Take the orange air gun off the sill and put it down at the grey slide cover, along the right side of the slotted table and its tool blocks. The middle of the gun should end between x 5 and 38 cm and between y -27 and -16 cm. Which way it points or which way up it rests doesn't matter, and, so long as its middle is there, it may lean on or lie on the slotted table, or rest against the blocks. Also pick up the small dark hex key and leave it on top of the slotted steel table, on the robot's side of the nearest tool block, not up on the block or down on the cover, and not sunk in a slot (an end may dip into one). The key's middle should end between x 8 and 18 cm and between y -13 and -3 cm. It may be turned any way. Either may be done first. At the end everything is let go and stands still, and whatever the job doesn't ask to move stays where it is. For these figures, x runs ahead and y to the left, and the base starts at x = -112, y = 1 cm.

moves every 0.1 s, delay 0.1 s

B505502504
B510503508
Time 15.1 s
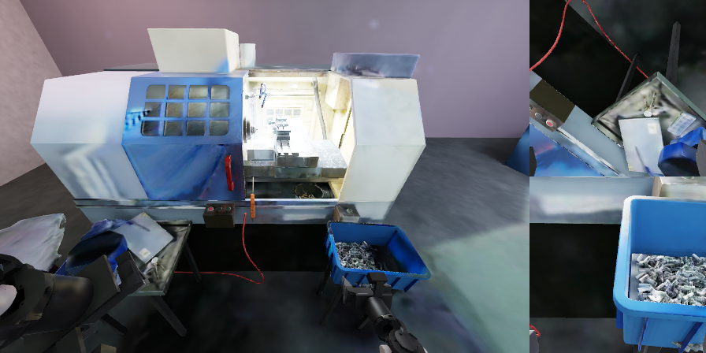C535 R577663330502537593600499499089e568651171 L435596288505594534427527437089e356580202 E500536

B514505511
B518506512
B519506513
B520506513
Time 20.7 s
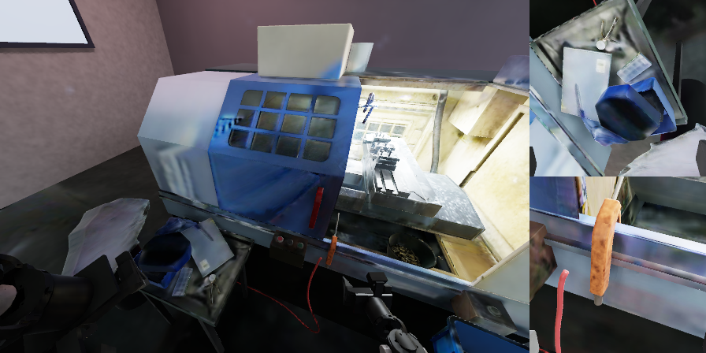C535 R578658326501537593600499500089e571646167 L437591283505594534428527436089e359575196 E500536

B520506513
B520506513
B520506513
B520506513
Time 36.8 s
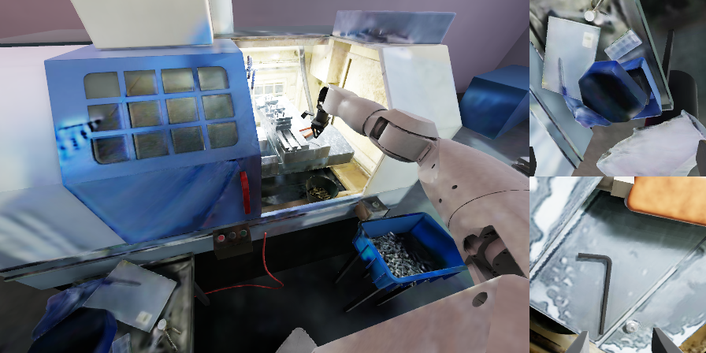C543 R571629471499600507558495581034e593569361 L427589225482594529488527404089e426574108 E459543

R490522496494502499500
R491514500
R494510501
R501510501
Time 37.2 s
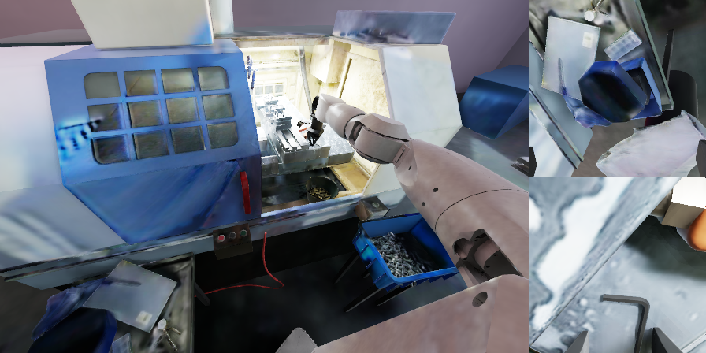C543 R568638469501600499559500581034e580572362 L427589225482594529488527404089e426574108 E459543

R501506501501500501495
R501505501501500500495
R502505501501500499494
R502505501501500498494
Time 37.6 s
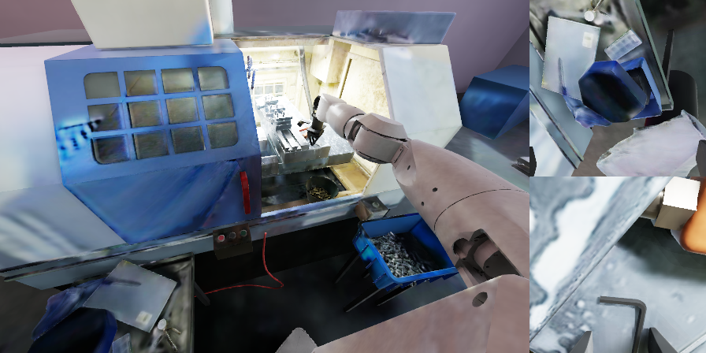C543 R568638469498600499560501580029e579572362 L427589225482594529488527404089e426574108 E459543

R503505501501500498494
R502505502501499498494
R503504502501499498494
R503504502502500498494e501503499
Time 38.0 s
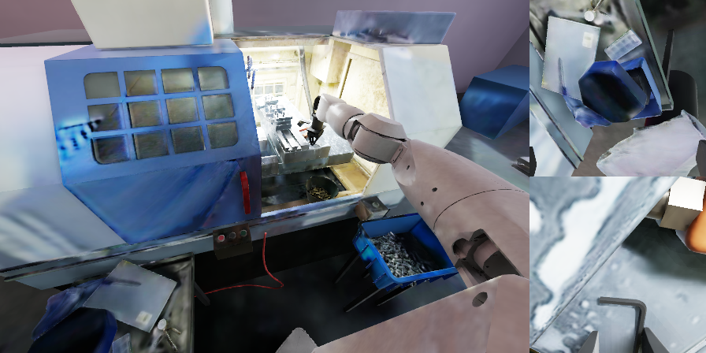C543 R567638469498600498560503580022e578572362 L427589225482594529488527404089e426574108 E459543

R503505502502500498494
R503506499500500499494
R503505499500500499494
R505505500500500499494
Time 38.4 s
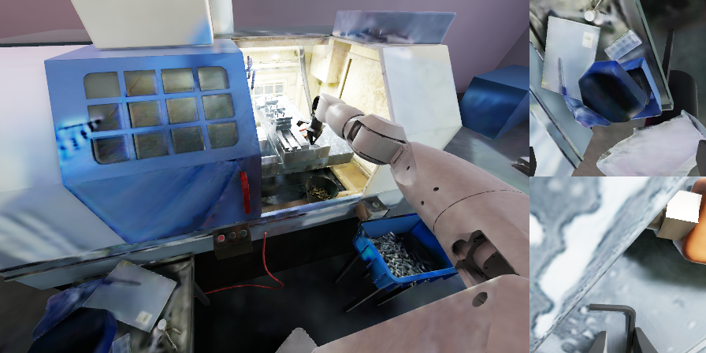C543 R567638469498600500560501580014e578572362 L427589225482594529488527404089e426574108 E459543

R506505500500500498495
R506505501501500498495
R507505502501500498495
R507505502502500498495
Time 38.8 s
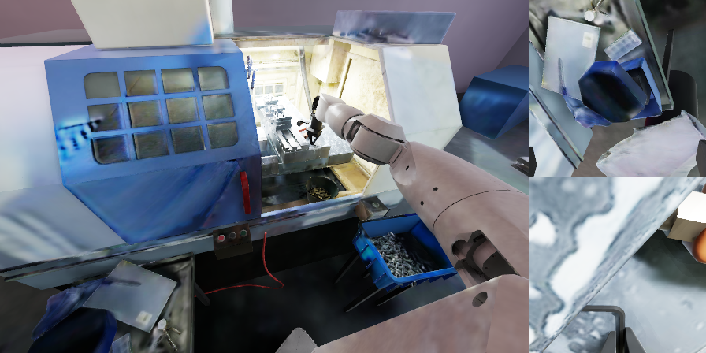C543 R566638469497600499560503580004e578572362 L427589225482594529488527404089e426574108 E459543

R507504502502500497500e504500500
R506505501e502501500
R506505499
R505489500501499499507
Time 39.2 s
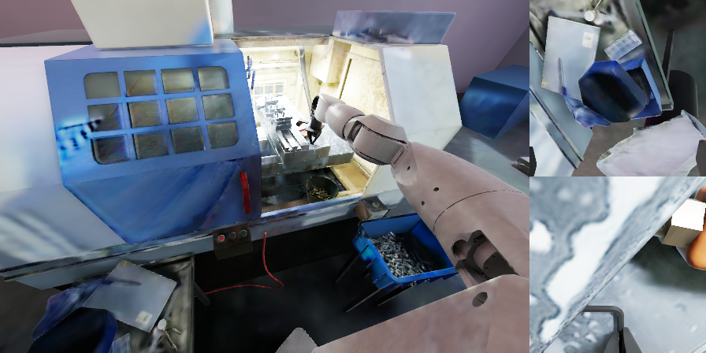C543 R566638470498600501559500581002e580573362 L427589225482594529488527404089e426574108 E459543

R505472500503497500500e538490499
R504461502507495502500e552486497
R506456506510494502500
R506470505507496502500
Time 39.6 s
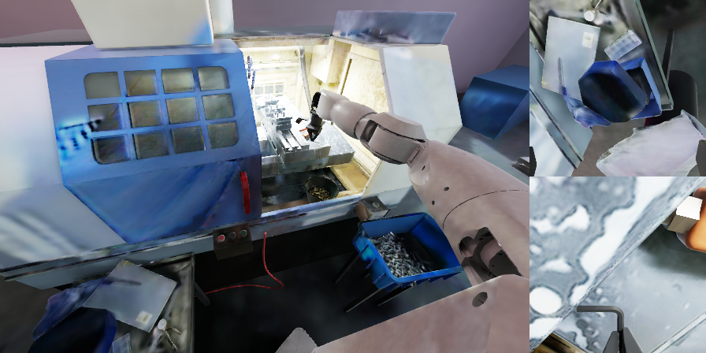C543 R566630469499600506554496584002e590571361 L427589225482594529488527404089e426574108 E459543

R505488502
hold
R498501499
hold
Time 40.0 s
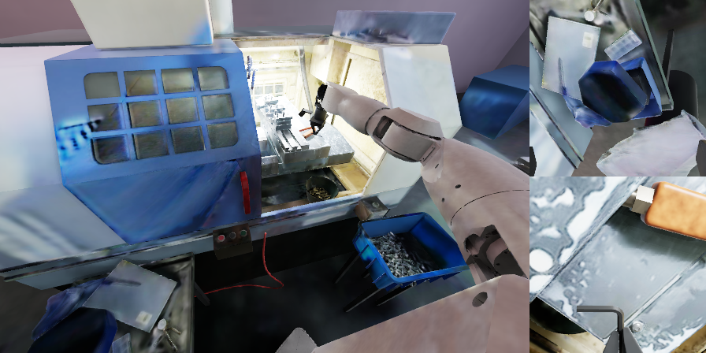C543 R568623471498599511553492585002e597568361 L427589225482594529488527404089e426574108 E459543

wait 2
R484499500499495499500
R470497501499490499500
R450497502498486499500
R437494503498483499500
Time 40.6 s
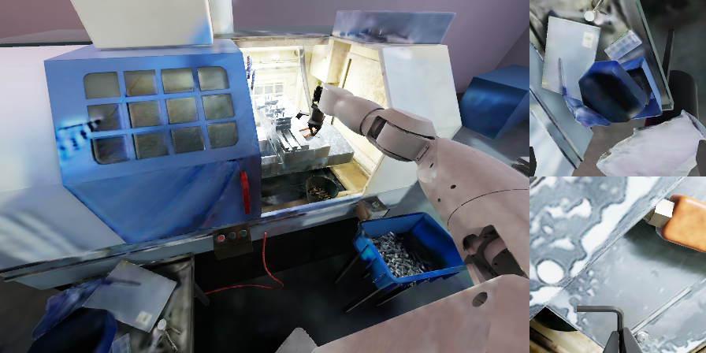C543 R563625470499600508545493589002e591569362 L427589225482594529488527404089e426574108 E459543

R446503502499488499500
R455514498500492500500
R478517498500497500500
R497517499
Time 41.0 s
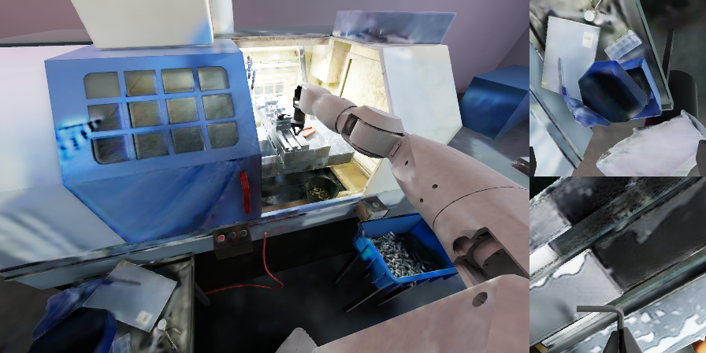C543 R542626471498600507531494595002e575568363 L427589225481594528488527404089e426574108 E459543

R506509501500501500527
R503502500500500500528
R502499500500500500518
hold
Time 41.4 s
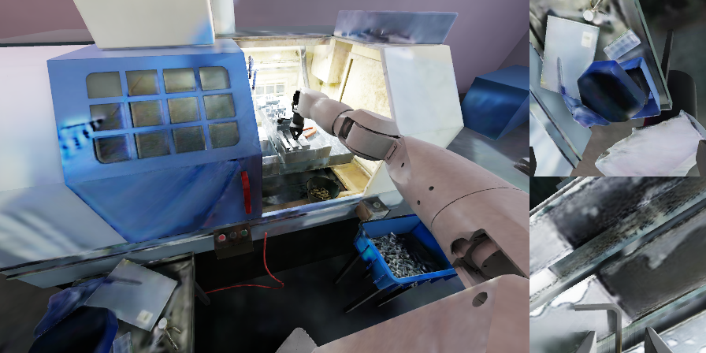C543 R542630471499600507531493595027e573570363 L427589225482594529488527404089e426574108 E459543

R502499501
R502499501
hold
R504484499502500502500
R506470497504500503500
R516467494510500508508
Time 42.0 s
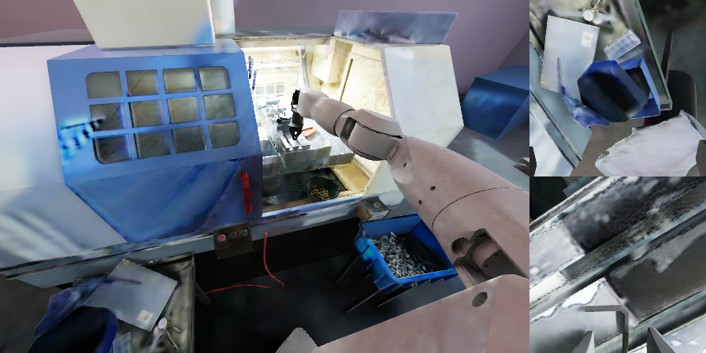C543 R541628470498600508530493595028e577570363 L427589225482594529488527404089e426574108 E459543

R526472492515500511508
R532481487517499512510e596509476
R533486480518498512506e598509469
R533483477520498513509e597503464
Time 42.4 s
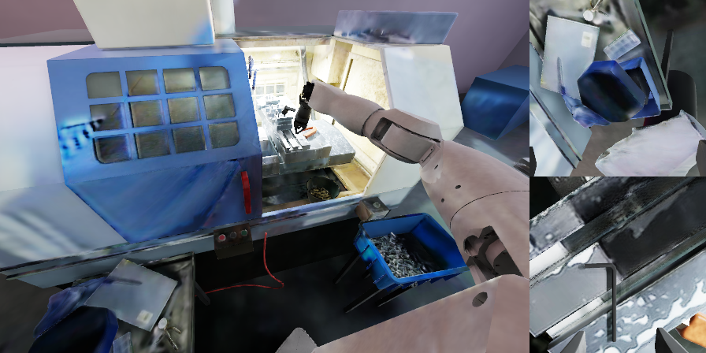C543 R544618469486596522531483594039e600570359 L427589225482594529488527404089e426574108 E459543

R533477477522498515507e596494460
R532478478521498513507e586488461
R529480478519498512500e578483462
R523484482515499509500e559484470
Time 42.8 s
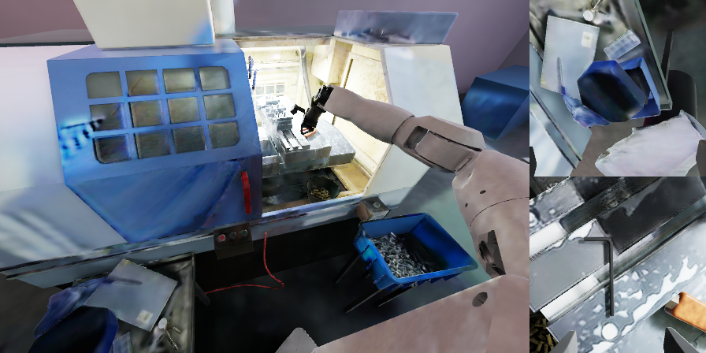C543 R550614465474589537532471590047e620570352 L427589225482594529488527404089e426574108 E459543

R517489486510499505500e540487479
R512494490505500502500e523491487
R507501495
R502502499
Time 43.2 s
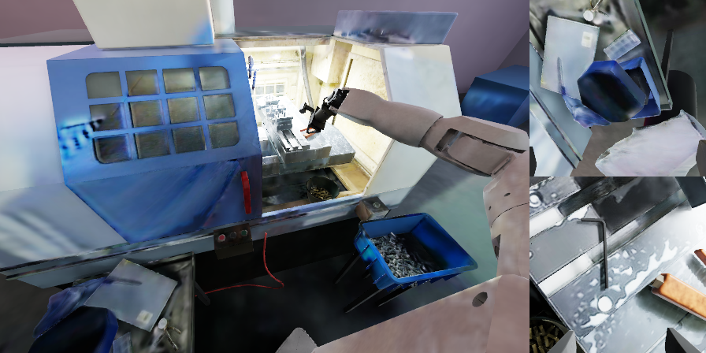C543 R556610461468582547534464587048e633567345 L427589225482594529488527404089e426574108 E459543

hold
hold
hold
hold
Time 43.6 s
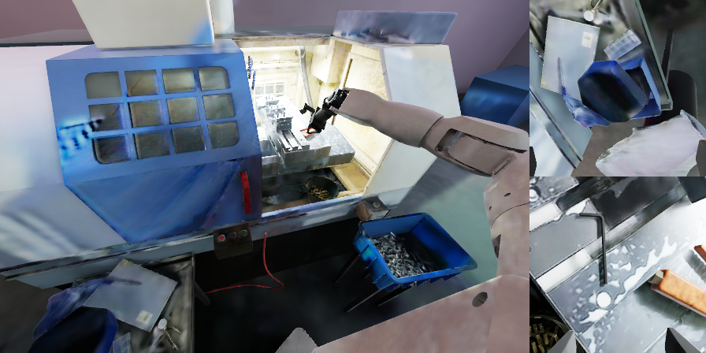C543 R556610461468582547534464587048e633567345 L427589225482594529488527404089e426574108 E459543

hold
hold
hold
hold
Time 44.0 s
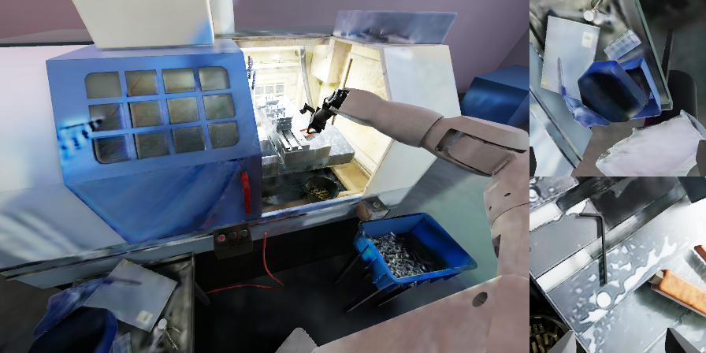C543 R556610461468582547534464587048e633567345 L427589225482594529488527404089e426574108 E459543

hold
hold
hold
hold
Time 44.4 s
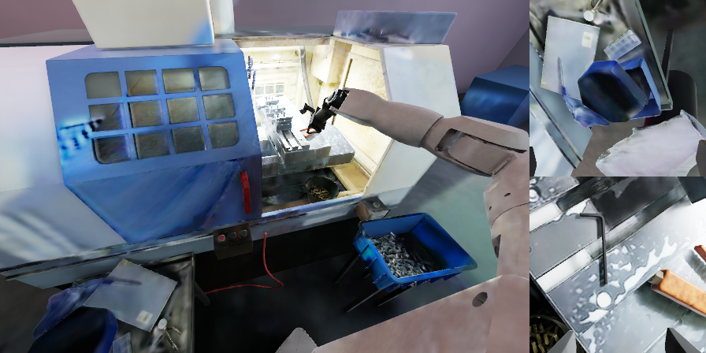C543 R556610461468582547534464587048e633567345 L427589225482594529488527404089e426574108 E459543

done
